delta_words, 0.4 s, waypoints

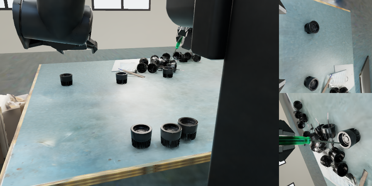R 215 160 1249, -19 57 80, -95 -32 0, 17. L -240 178 947, -10 60 79, 99 0 13, 107. Camera 371, 0 34 94, 100 -1 0

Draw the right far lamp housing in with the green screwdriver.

R left 1 down 12 away 1 tipaway 0 close 17
